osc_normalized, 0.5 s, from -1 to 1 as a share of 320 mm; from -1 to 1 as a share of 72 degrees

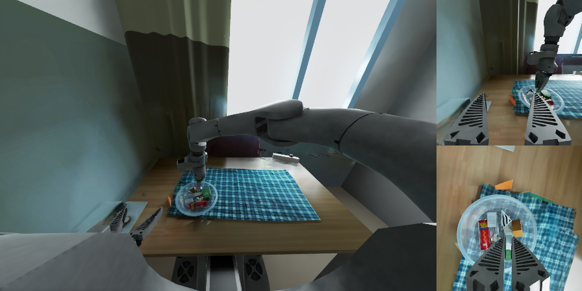R 264 119 64, 8 6 -99, 98 19 9, 15. L 58 291 165, 97 0 -24, 0 -100 0, 118. Base. Camera -243 25 587, 89 -3 -45, -3 -100 1

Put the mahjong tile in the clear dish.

[-0.003, 0.001, -0.041, 0.000, 0.002, 0.000, 0.83, 0.000, 0.000, 0.000, 0.000, 0.000, 0.000, -0.97, 0.000, 0.000, 0.000]
